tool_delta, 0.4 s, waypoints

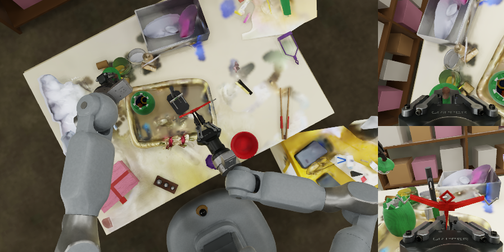R 19 1105 112, -48 36 80, 88 14 46, 6. L -244 1025 229, -6 85 52, 58 46 -68, 13. Camera 1263, 0 100 6, 100 0 0

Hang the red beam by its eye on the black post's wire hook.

R503487512505502488494 L500500500500500500487
